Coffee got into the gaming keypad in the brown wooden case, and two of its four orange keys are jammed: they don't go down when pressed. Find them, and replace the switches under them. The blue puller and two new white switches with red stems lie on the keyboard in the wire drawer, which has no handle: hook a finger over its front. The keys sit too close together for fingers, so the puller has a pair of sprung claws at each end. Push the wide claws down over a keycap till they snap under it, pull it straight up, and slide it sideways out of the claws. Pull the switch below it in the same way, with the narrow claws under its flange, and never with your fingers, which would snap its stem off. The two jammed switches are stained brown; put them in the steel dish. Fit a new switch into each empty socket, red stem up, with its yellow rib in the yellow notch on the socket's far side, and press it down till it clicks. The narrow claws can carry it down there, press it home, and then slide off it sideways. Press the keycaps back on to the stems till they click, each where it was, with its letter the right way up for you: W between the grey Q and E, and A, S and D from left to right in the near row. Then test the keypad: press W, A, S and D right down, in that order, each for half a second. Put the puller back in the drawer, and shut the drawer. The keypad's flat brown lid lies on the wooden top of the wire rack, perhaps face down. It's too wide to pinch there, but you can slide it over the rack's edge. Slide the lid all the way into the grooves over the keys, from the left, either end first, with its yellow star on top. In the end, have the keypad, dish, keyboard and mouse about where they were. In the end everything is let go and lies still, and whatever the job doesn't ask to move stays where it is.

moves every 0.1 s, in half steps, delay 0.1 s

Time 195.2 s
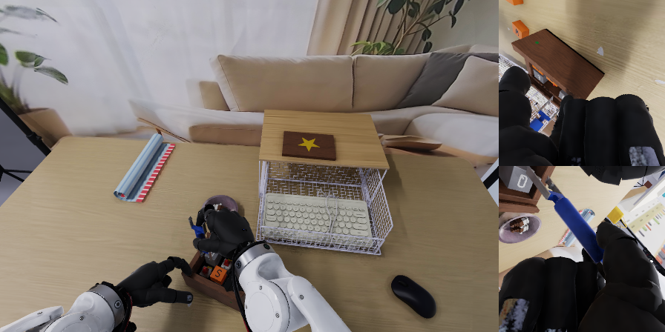C545 R471622330405531509490497401016e561618229 L462648310587549500477542587058e375578228

R500486498 L506484499
R502504500 L506492497
R500504500 L506492499
R500504500 L506492499
R502504500 L506492499
R502504500 L504494500
L502496500
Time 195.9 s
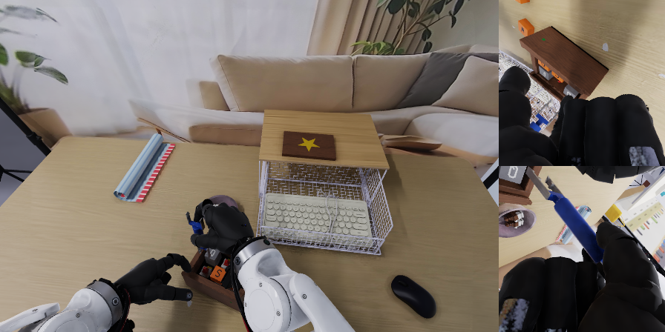C545 R471620330405531509490498401016e562618230 L462646310588548499477542588058e374576228

hold
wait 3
R517490506501502488490 L502486500502502502500
R533480513499504474490 L504474502506504503500
R540470516501504468490 L502476504506506503500
R540474516501504468490 L501484506506508503500
